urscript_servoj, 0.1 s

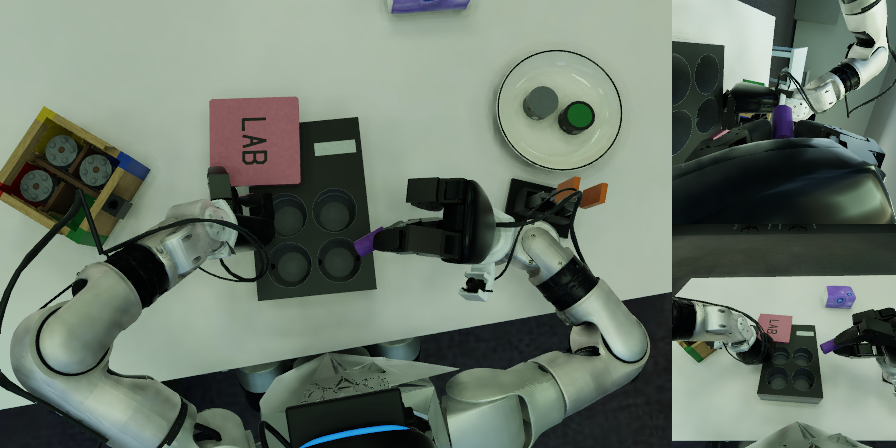R joints -14 -71 26 -20 -20 -43 -58, 203 -66 208, 2 98 -21, -14 21 97, 17, tips -28 74 127, -27 99 122, -56 44 53. L joints -114 55 -129 -17 106 -22 34, 324 119 68, 90 13 -42, -42 -5 -91, 35, tips 25 61 123, 30 108 124, 53 40 49. Camera 154 -9 780, 12 -2 -99, -16 -99 0
servoj([-0.2487, -1.2372, 0.4603, -0.3457, -0.3518, -0.7451, -1.0095]) # right
rq_move(209) # right
set_thumb([-0.028, 0.074, 0.127]) # right
set_index([-0.027, 0.099, 0.122]) # right
set_middle([-0.056, 0.044, 0.053]) # right
servoj([-1.9899, 0.9601, -2.2473, -0.3000, 1.8454, -0.3868, 0.5953]) # left
rq_move(160) # left
set_thumb([0.025, 0.061, 0.123]) # left
set_index([0.030, 0.108, 0.124]) # left
set_middle([0.053, 0.040, 0.049]) # left

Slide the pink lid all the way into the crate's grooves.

rq_move(244) # right
set_index([-0.028, 0.100, 0.122]) # right
servoj([-2.0052, 0.9288, -2.3003, -0.2506, 1.8413, -0.3168, 0.6121]) # left
rq_move(156) # left
set_thumb([0.025, 0.062, 0.122]) # left
set_middle([0.053, 0.041, 0.049]) # left
